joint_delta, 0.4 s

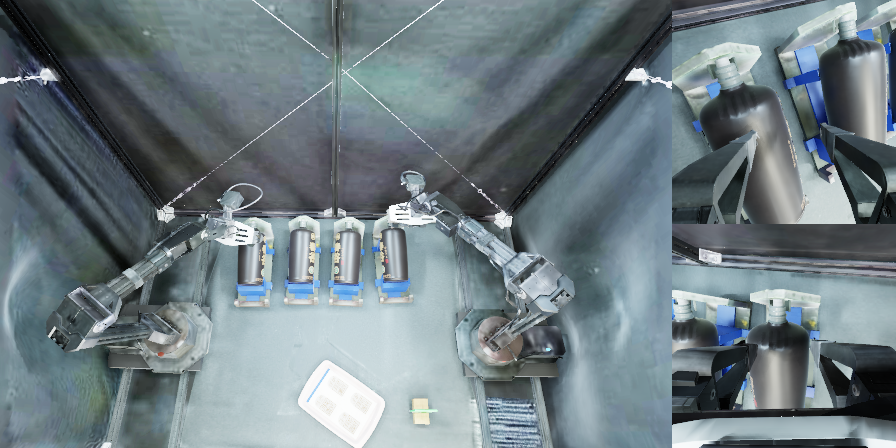R joints -53 2 13 4 58 32, 321 -199 169, 20 22 -96, 11 -97 -20, 49. L joints 57 -19 39 -16 38 -13, 264 243 178, 34 -44 -83, -28 -89 36, 48. Camera -227 -1 1260, 45 0 -89, 2 -100 1

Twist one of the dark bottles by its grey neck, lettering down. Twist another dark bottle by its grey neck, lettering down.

R482557458541490448499 L572656353528621451499
